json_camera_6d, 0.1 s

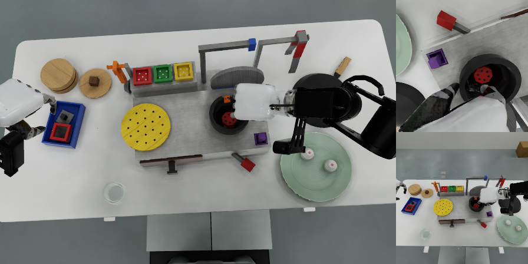R 122 -34 805, 2 23 97, -97 -22 7, 8, tips -1 131 190, -1 162 211, -15 120 160, -37 126 155, -58 132 150. L -321 -25 701, 21 28 94, 44 -88 17, 31, tips 5 103 200, 7 169 213, 18 115 159, 40 119 155, 62 123 151. Camera 861, -4 -30 -95
{"right": {"position": [0.122, -0.034, 0.805], "rotation": [-0.229, 0.949, -0.216, -0.973, -0.219, 0.069], "gripper": 0.008, "thumb": [-0.001, 0.131, 0.190], "index": [-0.001, 0.162, 0.211], "middle": [-0.015, 0.120, 0.160], "ring": [-0.037, 0.126, 0.155], "little": [-0.058, 0.132, 0.150]}, "left": {"position": [-0.321, -0.025, 0.701], "rotation": [-0.873, -0.376, 0.309, 0.440, -0.882, 0.168], "gripper": 0.031, "thumb": [0.005, 0.103, 0.200], "index": [0.007, 0.169, 0.213], "middle": [0.018, 0.115, 0.159], "ring": [0.040, 0.119, 0.155], "little": [0.062, 0.123, 0.151]}}

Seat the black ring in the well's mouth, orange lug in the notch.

{"right": {"position": [0.122, -0.032, 0.809], "rotation": [-0.228, 0.949, -0.216, -0.973, -0.218, 0.069], "gripper": 0.000, "thumb": [-0.001, 0.130, 0.191], "index": [-0.001, 0.162, 0.211], "middle": [-0.015, 0.120, 0.159], "ring": [-0.037, 0.126, 0.155], "little": [-0.058, 0.132, 0.150]}, "left": {"position": [-0.321, -0.025, 0.701], "rotation": [-0.874, -0.376, 0.307, 0.439, -0.882, 0.169], "gripper": 0.037, "thumb": [0.005, 0.103, 0.200], "index": [0.007, 0.168, 0.213], "middle": [0.018, 0.115, 0.159], "ring": [0.040, 0.119, 0.155], "little": [0.062, 0.123, 0.151]}}
